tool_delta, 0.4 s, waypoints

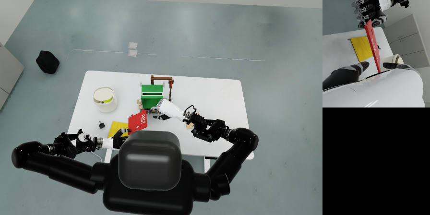R -54 908 438, -88 47 -12, -47 -77 44, 24, tips -25 134 201, -32 176 214, -39 127 163, -60 130 156, -82 134 150. L -166 954 360, 69 -20 70, 47 85 -23, 4, tips 28 121 188, 30 163 197, 37 127 148, 58 132 141, 79 136 135. Camera 1099, -1 88 47, 100 1 0

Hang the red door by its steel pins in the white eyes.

R509508503501487482498t500500500r500500500 L503492505502497498496t500500500
